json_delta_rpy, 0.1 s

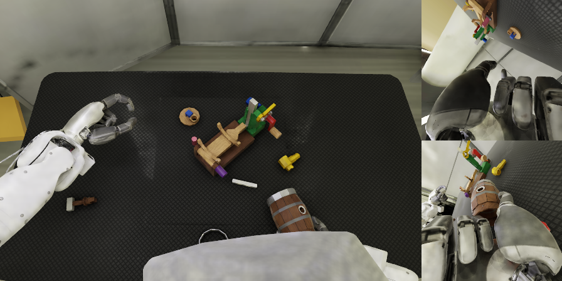R 290 -161 60, 93 35 -9, 35 -94 0, 78, tips -53 -53 202, -50 -145 201, -18 -77 99, 1 -78 93, 19 -85 82. L 545 252 149, 29 -82 -49, 95 32 2, 21, tips -45 82 195, -43 111 195, -21 74 101, -1 77 95, 18 83 84. Camera 176 52 786, 42 0 -91, 1 -100 0

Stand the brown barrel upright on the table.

{"right": {"position": {"x": 0.6, "y": -0.7, "z": 20.9}, "rotation": {"roll": -1.4, "pitch": 3.5, "yaw": -0.3}, "grip": 0.37}, "left": {"grip": 0.25}}
